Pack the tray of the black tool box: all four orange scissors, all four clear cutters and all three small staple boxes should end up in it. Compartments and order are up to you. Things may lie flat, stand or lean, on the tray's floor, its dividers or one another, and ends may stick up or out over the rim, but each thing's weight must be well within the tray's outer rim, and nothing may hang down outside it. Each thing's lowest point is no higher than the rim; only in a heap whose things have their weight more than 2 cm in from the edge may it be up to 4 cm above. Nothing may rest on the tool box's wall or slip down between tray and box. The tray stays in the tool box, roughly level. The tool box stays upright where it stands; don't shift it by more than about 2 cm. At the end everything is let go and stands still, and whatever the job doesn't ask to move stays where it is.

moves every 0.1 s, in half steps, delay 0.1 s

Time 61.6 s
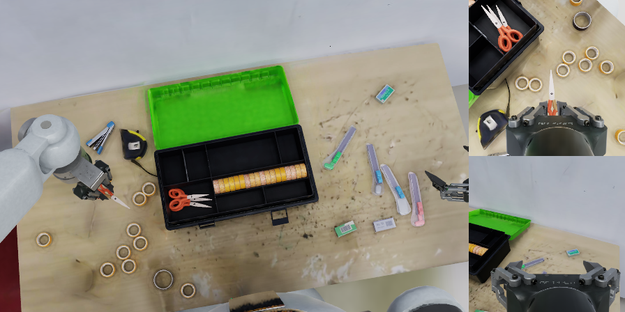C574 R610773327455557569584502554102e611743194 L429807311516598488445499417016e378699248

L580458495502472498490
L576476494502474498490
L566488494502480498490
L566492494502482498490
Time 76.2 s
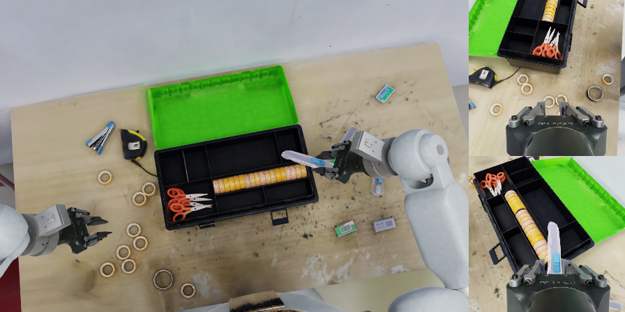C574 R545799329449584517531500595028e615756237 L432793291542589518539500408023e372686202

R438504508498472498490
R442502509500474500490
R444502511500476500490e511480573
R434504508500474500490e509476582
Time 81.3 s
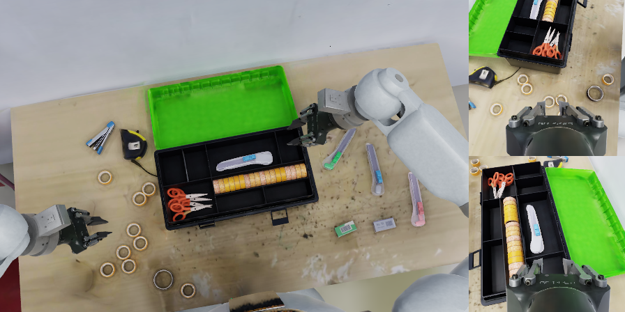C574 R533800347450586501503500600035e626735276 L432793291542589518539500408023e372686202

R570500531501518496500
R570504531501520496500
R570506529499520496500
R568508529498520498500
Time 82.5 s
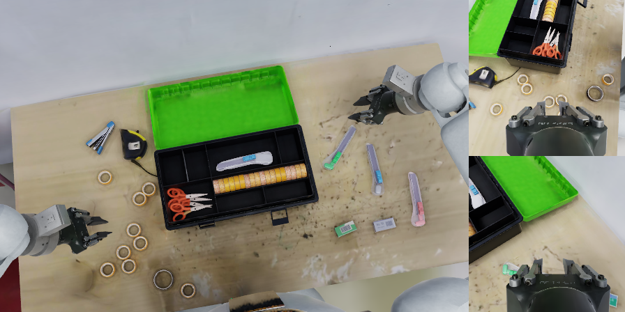C574 R573806365459589519542500591035e635729268 L432793291542589518539500408023e372686202

R568516529498518498500
R568518529498518498500
R568516531498518498500
R566514533498518498500
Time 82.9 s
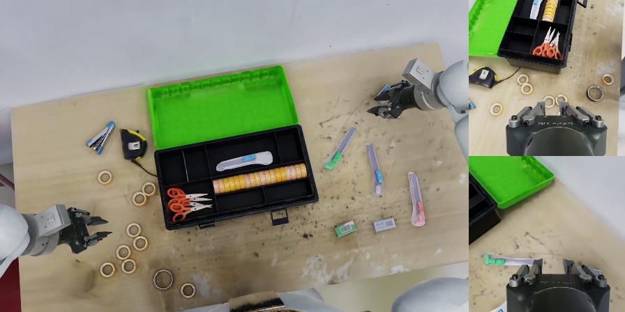C574 R585809370463590522551500586035e635729268 L432793291542589518539500408023e372686202

R564516532500516498500
R562518530500514498500
R557516525498514498500
R538510518498510500500
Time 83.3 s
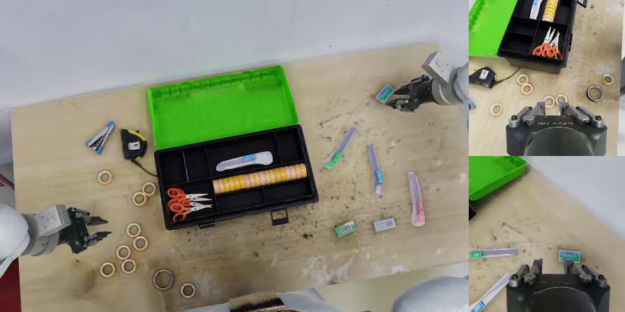C574 R599813377468591526562500579035e634729270 L432793291542589518539500408023e372686202

R524516512
R519524509500504500500
R515524506
R513520506
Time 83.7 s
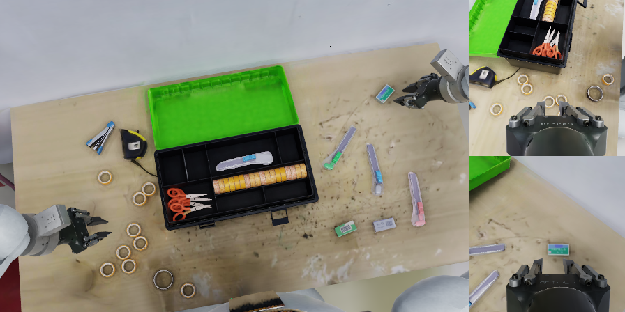C574 R605816379469591527565500576035e632730272 L432793291542589518539500408023e372686202

R511514506
R508512503
R506510503500502500500
R506510503
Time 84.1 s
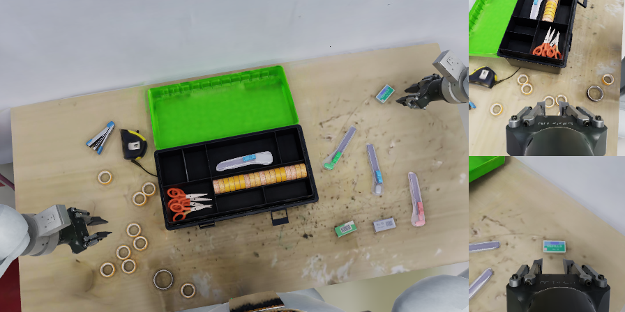C574 R607819380469591527566500576035e631731273 L432793291542589518539500408023e372686202

R506510503
R505508505
R504508503
R500504500
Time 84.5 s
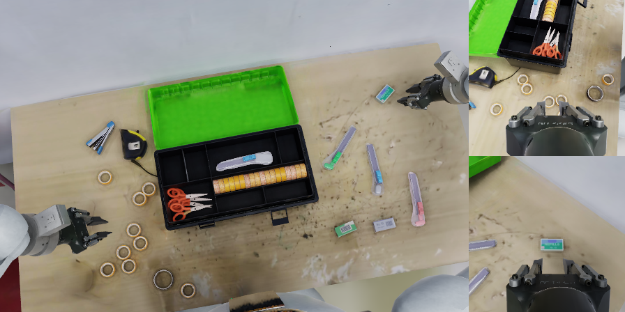C574 R608821381469591527566500575035e630731274 L432793291542589518539500408023e372686202

hold
hold
hold
R483516518500502500532
R469528529500502500532
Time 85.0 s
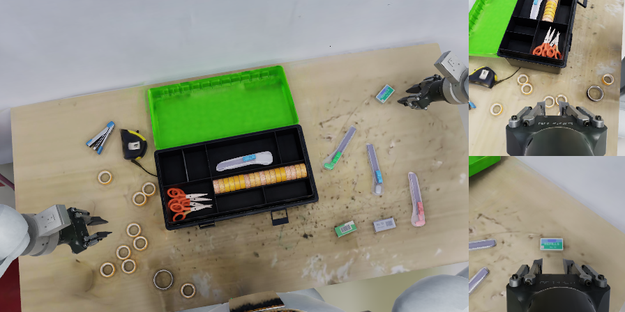C574 R608822382469591528566500575040e630732274 L432793291542589518539500408023e372686202

R470524524498500500522
R485524516498500500506
R490524515
R488528510
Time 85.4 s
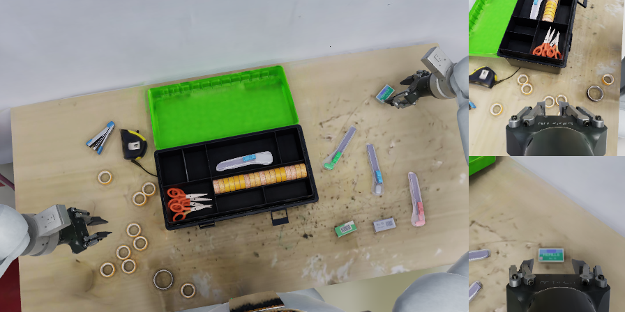C574 R604827386469591527566500575067e624735279 L432793291542589518539500408023e372686202

R491522509
R495516507
R497512504
R500512502
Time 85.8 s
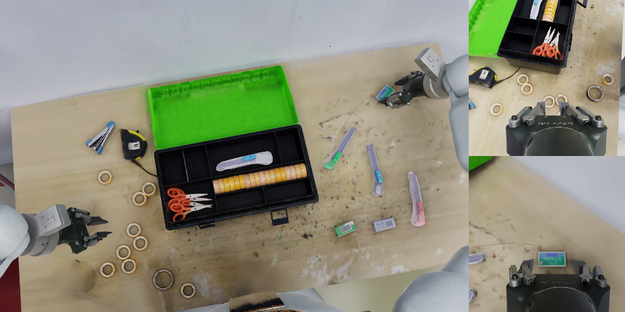C574 R602831387469591527566500575067e621736282 L432793291542589518539500408023e372686202

R500512502
R498512502
R498510502
R498512502
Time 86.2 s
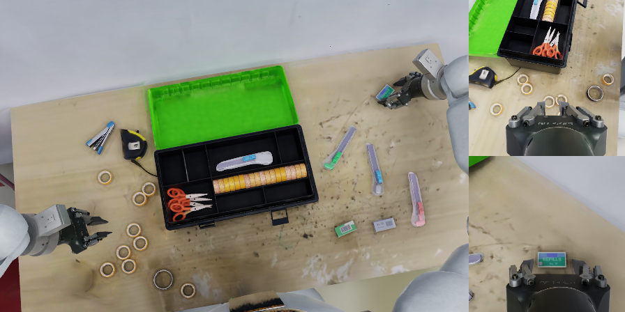C574 R601833388469591527567500575067e620737283 L432793291542589518539500408023e372686202

R500508502
hold
hold
hold
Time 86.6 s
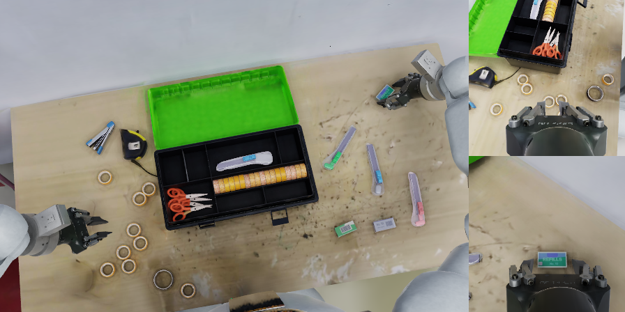C574 R601834388469591527567501575067e619737283 L432793291542589518539500408023e372686202

hold
R500500500500500500468
R500500500500500500468
R500500500500500500478
R500500500500500500486
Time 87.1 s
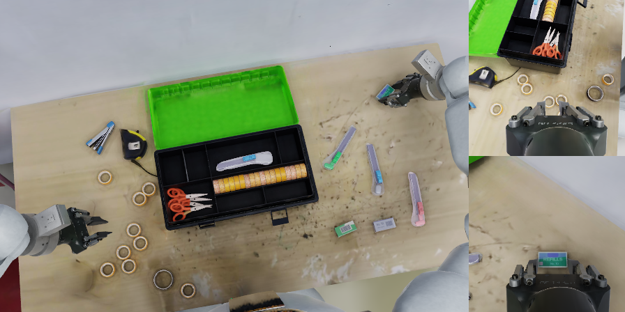C574 R601834388469591527567500575050e619737283 L432793291542589518539500408023e372686202

R500500500500500500486
R500500500500500500486
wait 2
R500488500
R500478500
R502454500
R502438500
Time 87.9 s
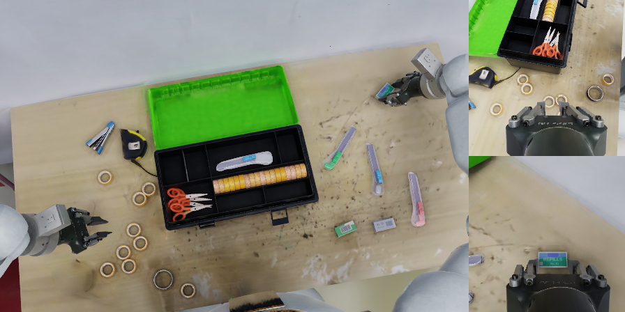C574 R601831388470592526566501575050e620736283 L432793291542589518539500408023e372686202

R501424504
R502422502
R502450500
R502482502
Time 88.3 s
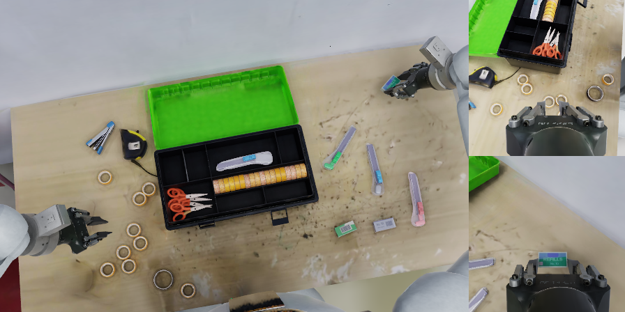C574 R601818388470591527566500575050e625733280 L432793291542589518539500408023e372686202

hold
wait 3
R480492487500494500490
R462486474500488500490
R447480465500482500490
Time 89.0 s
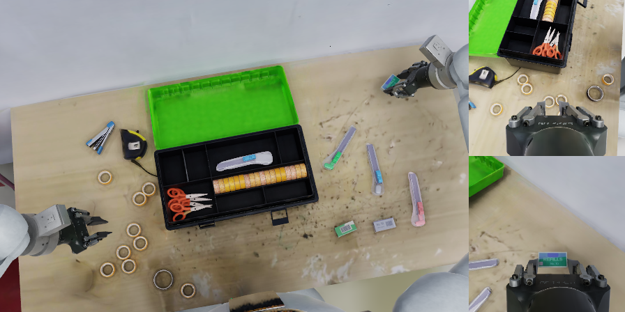C574 R599816387469591526564500576050e627732279 L432793291542589518539500408023e372686202

R444478461500480500490
R450480468502482500490
R451482466500482498490
R445480461500478498490
